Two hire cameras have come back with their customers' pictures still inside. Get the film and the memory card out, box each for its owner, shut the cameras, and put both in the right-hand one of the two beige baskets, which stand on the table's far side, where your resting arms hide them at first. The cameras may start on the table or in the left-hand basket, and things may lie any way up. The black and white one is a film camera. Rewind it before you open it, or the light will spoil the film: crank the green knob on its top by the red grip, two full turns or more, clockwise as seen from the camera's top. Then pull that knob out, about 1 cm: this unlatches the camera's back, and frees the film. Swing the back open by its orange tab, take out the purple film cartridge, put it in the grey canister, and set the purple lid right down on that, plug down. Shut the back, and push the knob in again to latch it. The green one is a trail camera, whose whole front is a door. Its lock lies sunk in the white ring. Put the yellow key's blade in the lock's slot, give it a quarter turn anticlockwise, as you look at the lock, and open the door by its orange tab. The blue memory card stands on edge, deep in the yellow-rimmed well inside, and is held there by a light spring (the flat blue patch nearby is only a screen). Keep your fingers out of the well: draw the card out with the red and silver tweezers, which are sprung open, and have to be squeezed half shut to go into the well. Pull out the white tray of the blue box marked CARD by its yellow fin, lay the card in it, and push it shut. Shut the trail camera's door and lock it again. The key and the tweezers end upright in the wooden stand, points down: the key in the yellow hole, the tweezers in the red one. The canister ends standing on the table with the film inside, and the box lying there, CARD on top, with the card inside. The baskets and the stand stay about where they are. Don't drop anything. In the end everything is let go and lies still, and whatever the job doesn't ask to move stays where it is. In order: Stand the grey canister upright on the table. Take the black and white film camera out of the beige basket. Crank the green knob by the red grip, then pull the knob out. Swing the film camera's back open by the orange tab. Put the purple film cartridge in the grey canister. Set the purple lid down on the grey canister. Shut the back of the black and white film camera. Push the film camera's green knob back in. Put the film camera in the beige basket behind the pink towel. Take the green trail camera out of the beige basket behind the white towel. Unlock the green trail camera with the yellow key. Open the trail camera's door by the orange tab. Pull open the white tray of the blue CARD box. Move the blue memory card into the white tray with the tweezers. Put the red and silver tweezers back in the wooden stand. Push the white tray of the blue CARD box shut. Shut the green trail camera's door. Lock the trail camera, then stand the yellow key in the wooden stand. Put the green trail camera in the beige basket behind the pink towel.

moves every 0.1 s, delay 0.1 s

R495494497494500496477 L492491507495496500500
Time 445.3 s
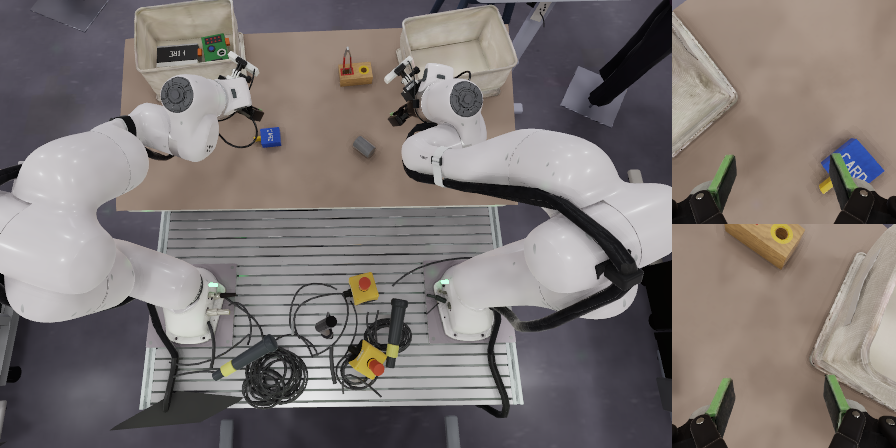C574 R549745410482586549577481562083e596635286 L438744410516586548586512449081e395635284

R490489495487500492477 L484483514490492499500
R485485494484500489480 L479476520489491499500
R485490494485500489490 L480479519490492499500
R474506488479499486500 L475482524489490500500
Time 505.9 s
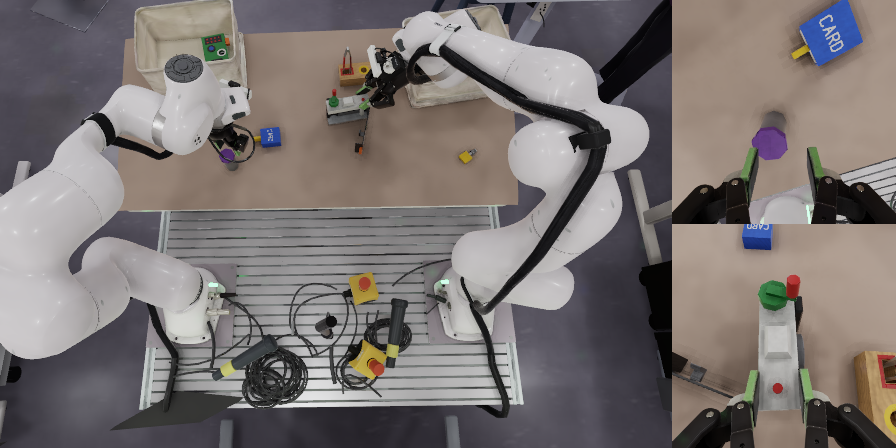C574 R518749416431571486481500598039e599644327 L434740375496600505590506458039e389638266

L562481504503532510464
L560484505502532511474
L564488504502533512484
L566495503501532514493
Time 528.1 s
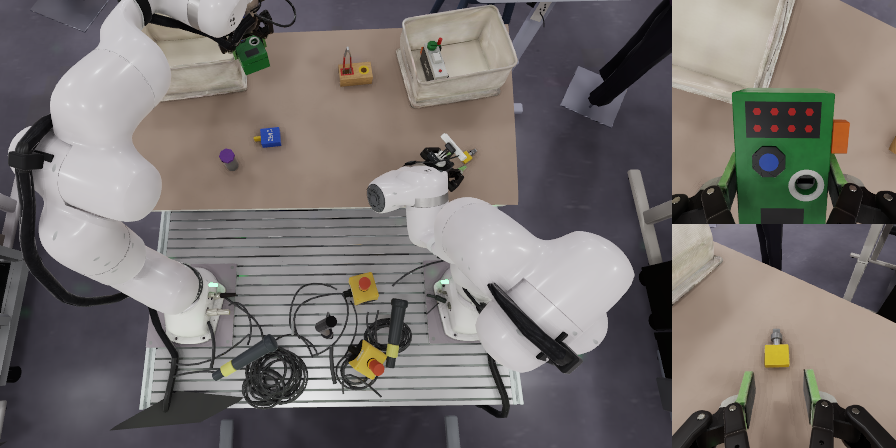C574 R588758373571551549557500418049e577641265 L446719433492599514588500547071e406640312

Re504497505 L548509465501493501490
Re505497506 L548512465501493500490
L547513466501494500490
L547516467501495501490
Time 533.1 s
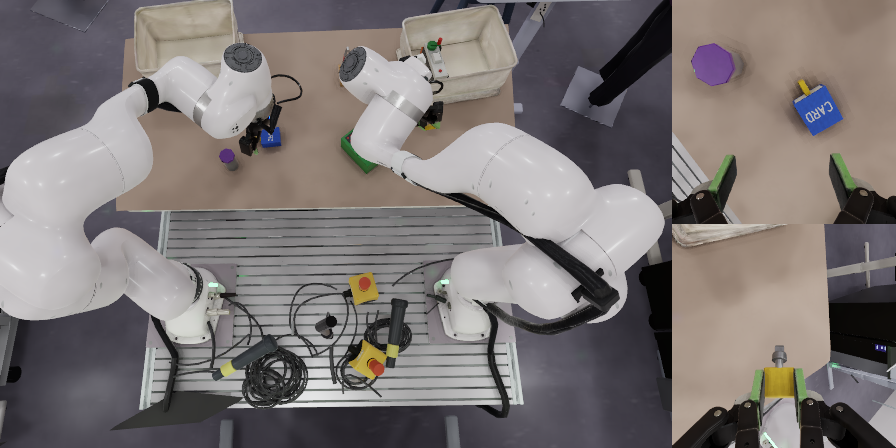C574 R559724383559581505581442489030e586636285 L449739381493600507540497592081e391635282

R444502505469482510490 L480498499
R445505505469482512490 L494499499
R453517505469482514490 L503501500
R459524504470482515490
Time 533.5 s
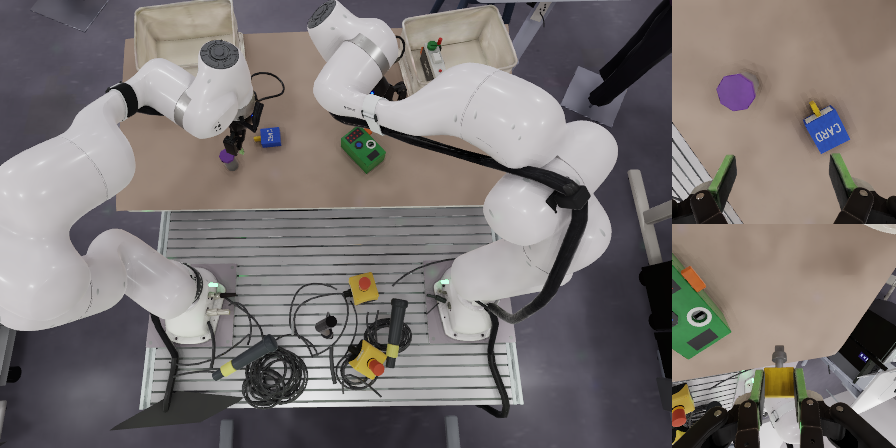C574 R537727385549585480584460536030e582640311 L442738380494600506537497593081e388636278

R473524502478486512490
R482519501484490510490
R490519498487491509490
R492523499486491510490
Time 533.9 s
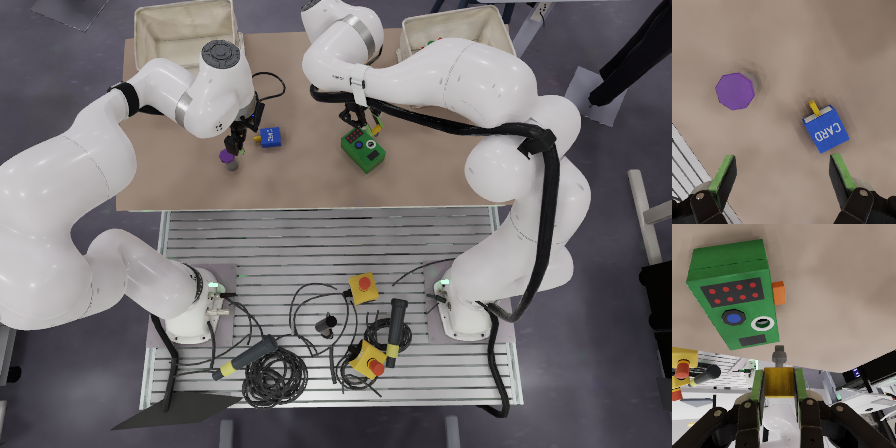C574 R527737386541583462579488560030e579648329 L442738381494600506536497593081e388635279

R495516500491495506490
R497504501498499502490
R497494498
R498496497
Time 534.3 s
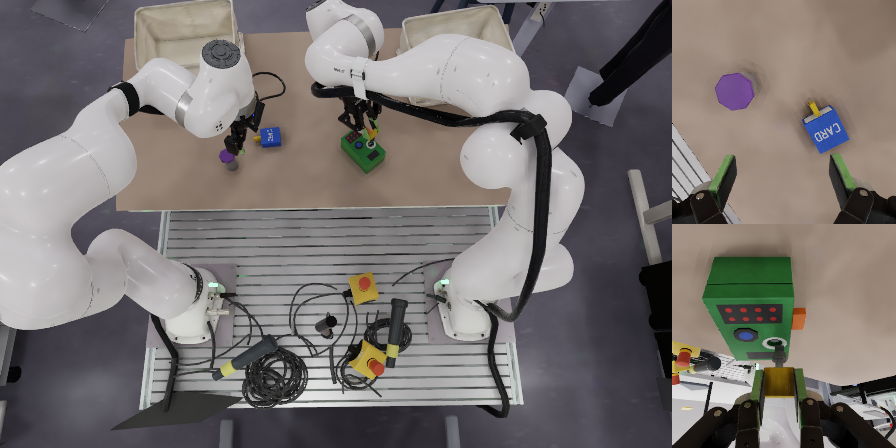C574 R525742386538582456576500565030e578651334 L442738381494600506536497593081e388635279

R500501498
hold
hold
hold
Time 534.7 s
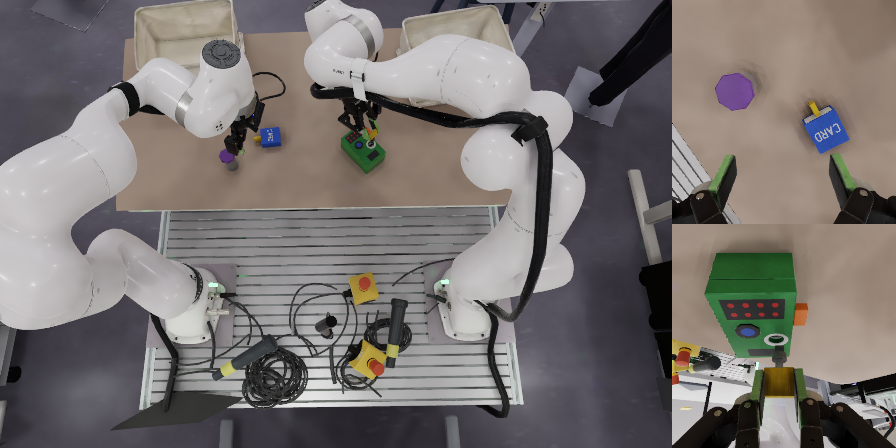C574 R525742385538582457576499565030e578651334 L442738381494600506536497593081e388635279

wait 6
R499503499499501501490
R499506498
R500505498
R500505499499501500490
R499505500
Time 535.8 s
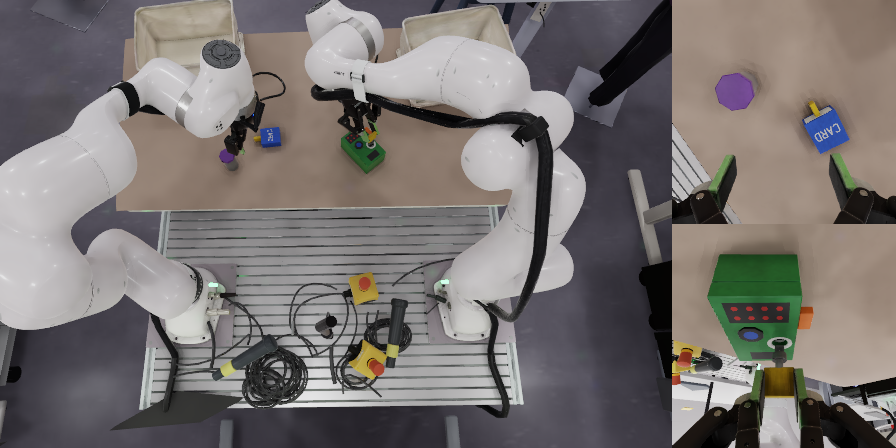C574 R525743385537581456576500565030e579651334 L442738381494600506536497593081e388635279

R499505501
R499506501
R500506501
R500505500
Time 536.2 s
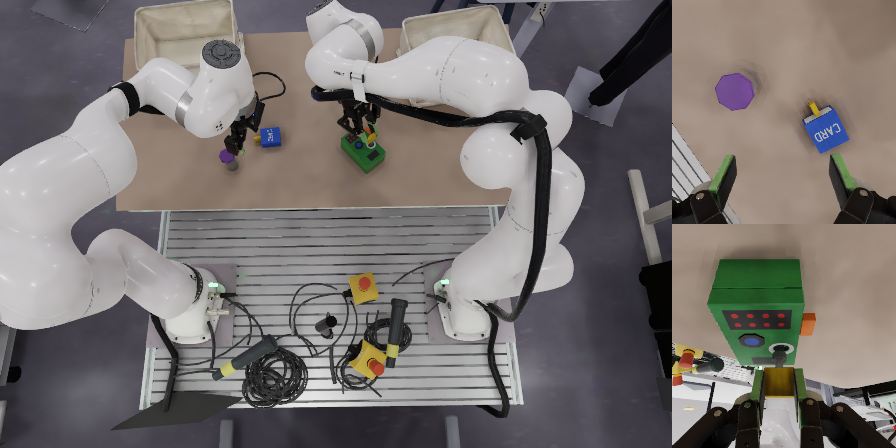C574 R525745385537581455576501564030e579651334 L442738381494600506536497593081e388635279

R500506501
R499507501
R499506501
R500503500
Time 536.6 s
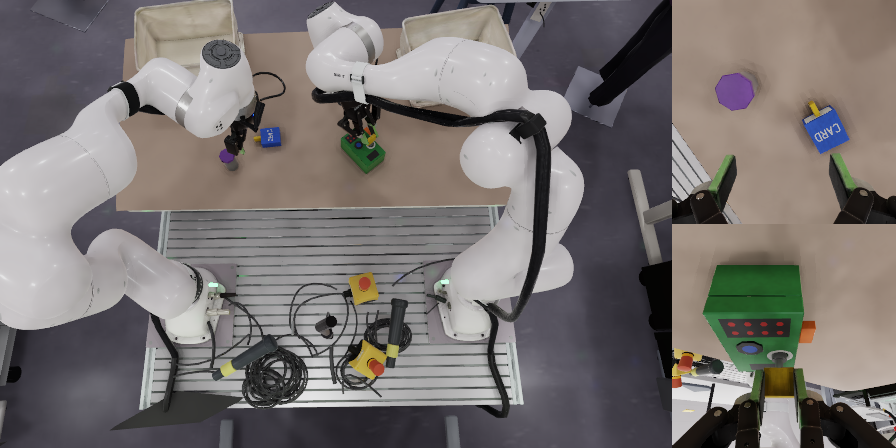C574 R525747385537581455576501564030e578652335 L442738381494600506536497593081e388635279

hold
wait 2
R500501500500493500490
R499501500500486500490
R499501500501484499490
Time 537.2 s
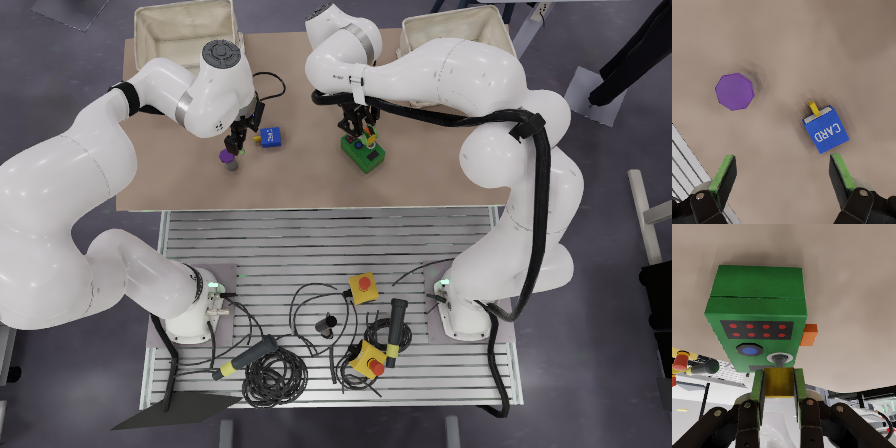C574 R525748385540581457572502569030e578652335 L442738381494600506536497593081e388635279

R499501500501485499490
R500501500500481500490
R499501500500477500490
R499501500501473500490
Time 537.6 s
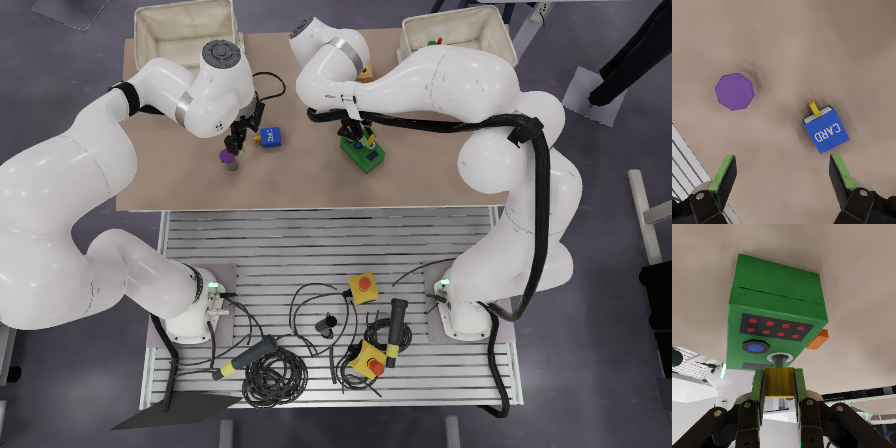C574 R525748384550581469551501586030e576651332 L442738381494600506536497593081e388635279

R499501500501471500490
R500501499501469500490
R500501499500469500490
R500501499500469501490
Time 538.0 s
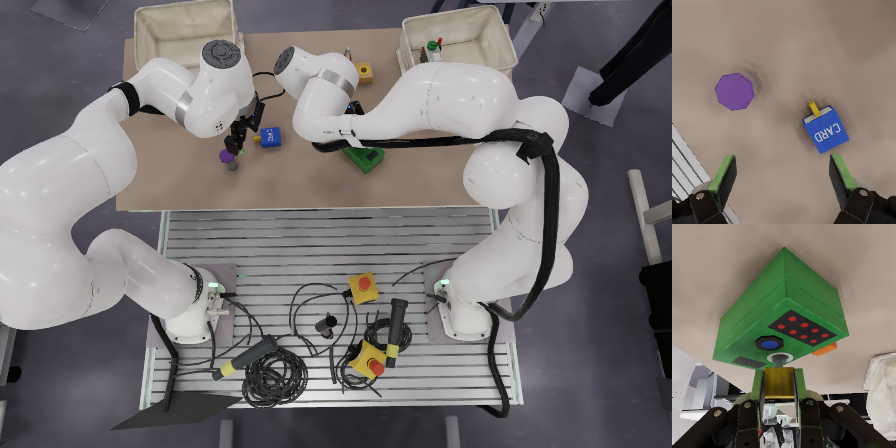C574 R524748384559581494510501600030e576646325 L442738381494600506536497593081e388635279

R500500499500470501490
R501500499501470501490
R501500499501469500490
R502500499500472500490
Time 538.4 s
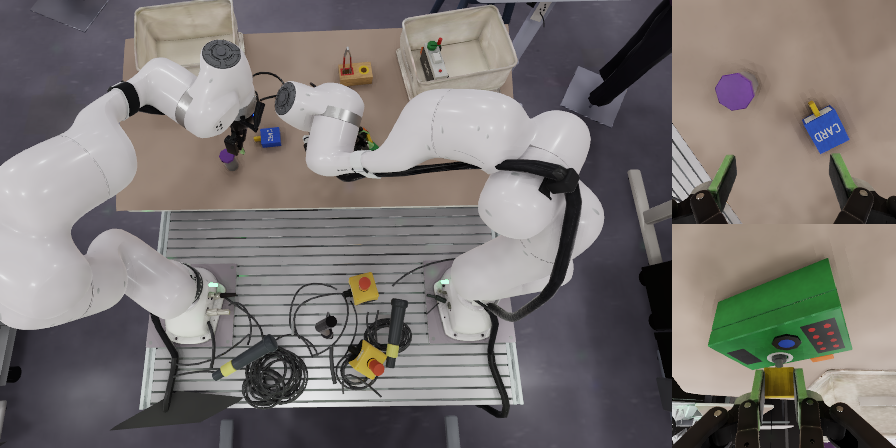C574 R524748384555581520465501594030e578640312 L442738381494600506536497593081e388635279

R502500499500476500490
R502500500500481500490
R501500500501484500490
R501500500500484500490
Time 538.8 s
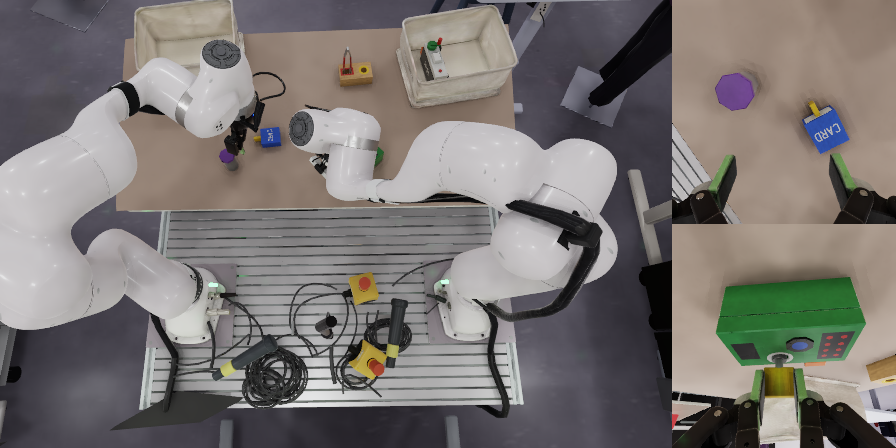C574 R524748383545581537436501577030e581637297 L442738381494600506536497593081e388635279

R501500500500484500490
R501500500500491501490
hold
hold
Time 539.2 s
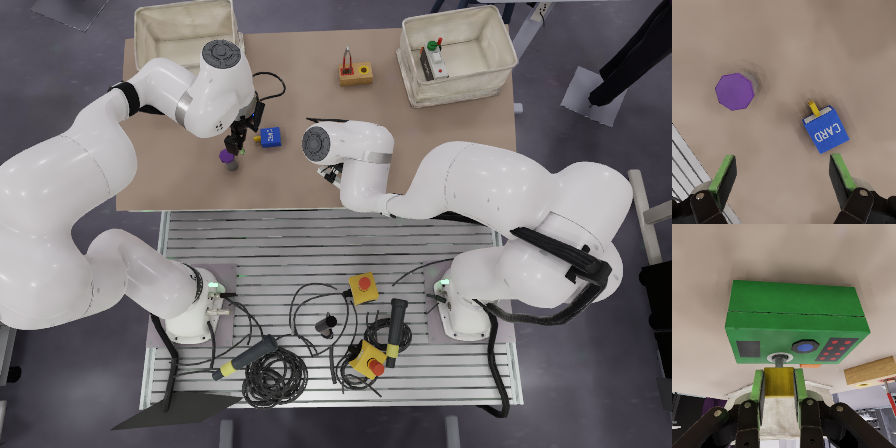C574 R524748383538581545424500565030e582636288 L442738381494600506536497593081e388635279

hold
hold
hold
hold
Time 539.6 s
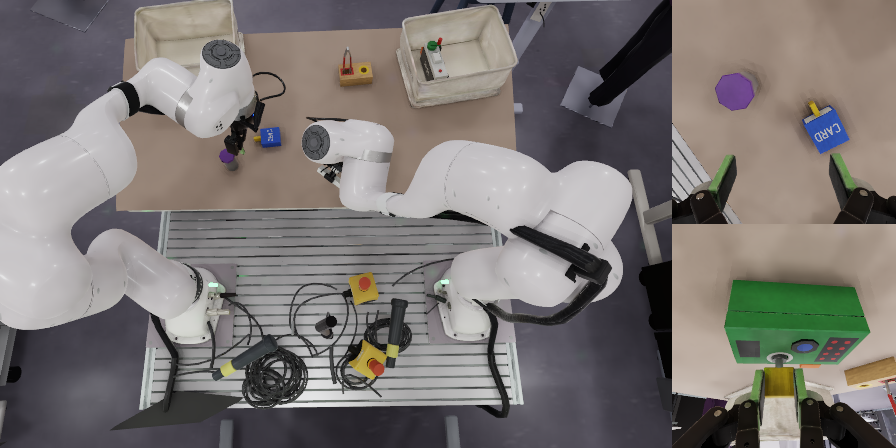C574 R524748383538581544424501565030e582636289 L442738381494600506536497593081e388635279

hold
hold
R500500499500500500519
R500500499500500500519
R500500499500500500519
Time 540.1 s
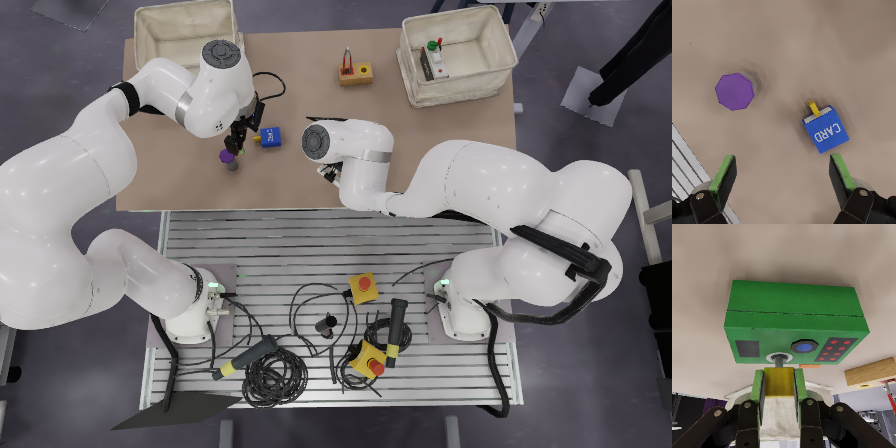C574 R524748383538581544424501565033e582636289 L442738381494600506536497593081e388635279

R500500500500500500511
R497486497
R494472494
R486470510493501508494
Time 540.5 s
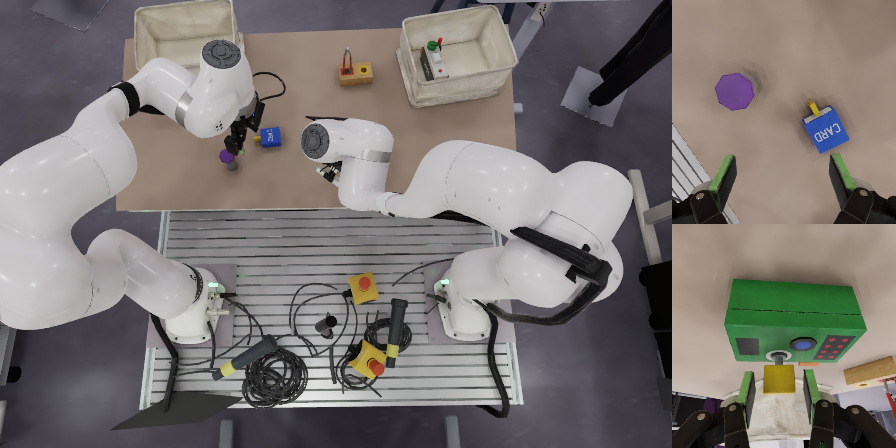C574 R523745383538581544424501565048e582636289 L442738381494600506536497593081e388635279

R480481529485502516494
R484496551477502523500
R487502553475501525500
R494505540476501526500
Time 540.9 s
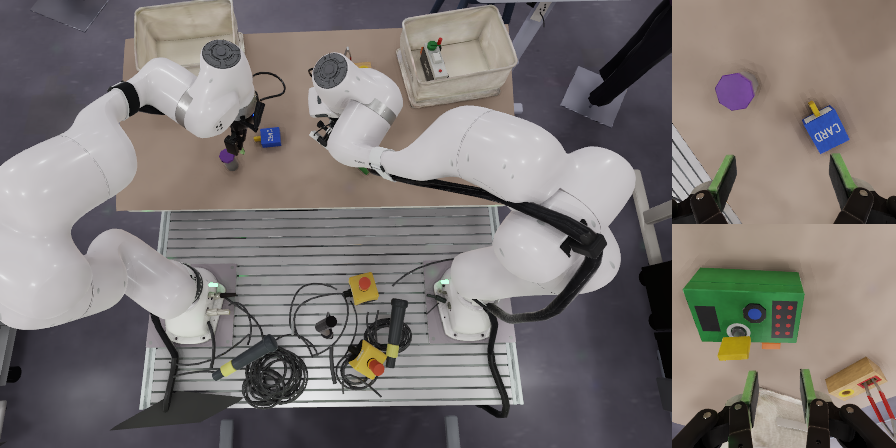C574 R517739395518596521426499567042e584637298 L442738381494600506536497593081e388635279

R500507531476502526500
R511512517475501525500
R516514509475501525500
R517512497480501521500
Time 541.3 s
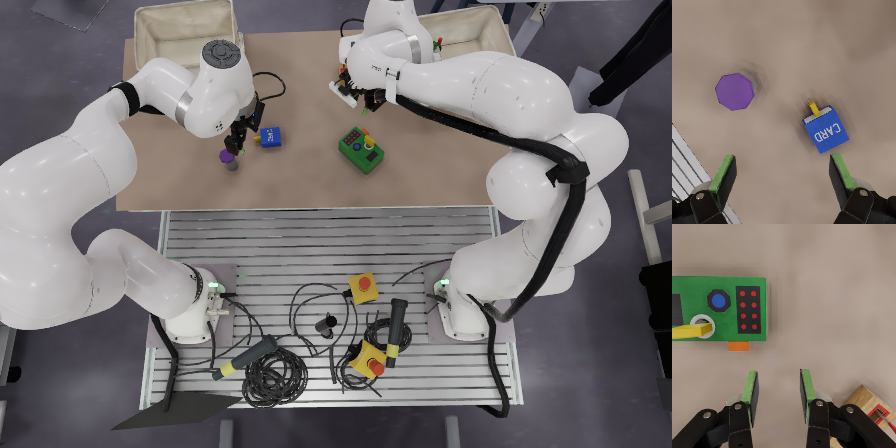C574 R519744406483597484429499570042e587641318 L442738381494600506536497593081e388635279

R515509491485501516500
R513506482488501512500
R515506478488501512500
R511505488493500508500
